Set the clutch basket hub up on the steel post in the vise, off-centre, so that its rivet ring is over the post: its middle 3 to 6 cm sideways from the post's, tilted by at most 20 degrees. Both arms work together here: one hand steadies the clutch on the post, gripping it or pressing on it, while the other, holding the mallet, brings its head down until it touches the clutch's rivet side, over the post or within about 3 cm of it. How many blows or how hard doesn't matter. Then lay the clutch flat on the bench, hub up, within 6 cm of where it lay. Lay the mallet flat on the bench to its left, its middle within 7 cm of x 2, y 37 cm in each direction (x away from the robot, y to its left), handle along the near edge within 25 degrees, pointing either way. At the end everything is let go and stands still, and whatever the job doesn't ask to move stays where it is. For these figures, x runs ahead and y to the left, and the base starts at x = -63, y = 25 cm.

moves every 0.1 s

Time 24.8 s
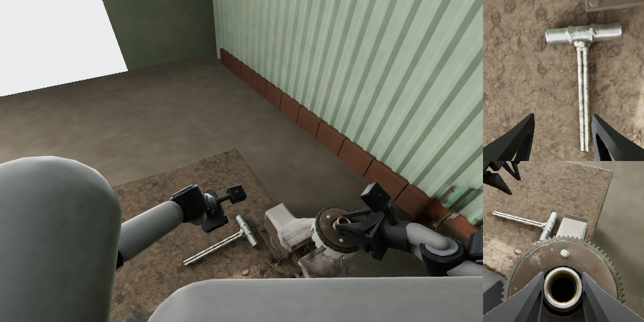C546 R558627322440558555569501573033e622532255 L482664345519595526543516411050e429583268

L505532497492498496500
L505527498493498497500
L505524499495498498500
L505520500496499498500
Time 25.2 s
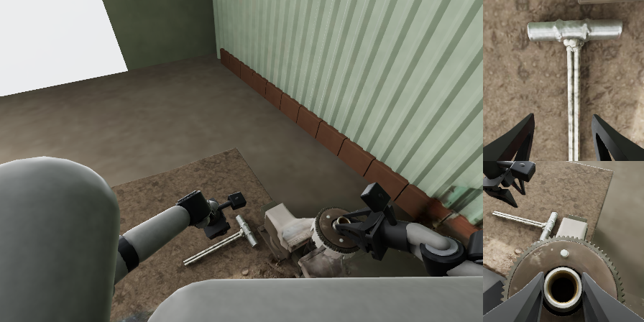C546 R558627322440558555569501573033e622532255 L483675344522596519545507411050e434588270

L504517499496499498500
L502513500497499499500
L503508500
L503507499498500499500
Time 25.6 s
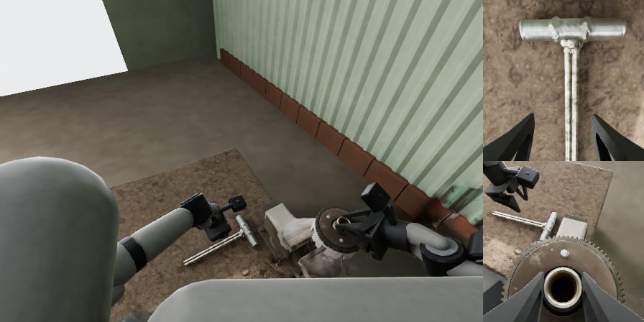C546 R558627322440558555569501573033e622532255 L484679345522596517546505412050e437589271

L502507499
L500507499
L501506499498500499500
L501507499
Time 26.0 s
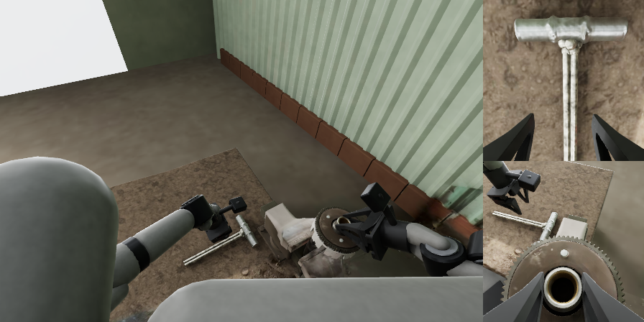C546 R558627322440558555569501573033e622532255 L484682344524596515546503411050e439590271

L501506500
L501505500498499500500
L501503499
hold
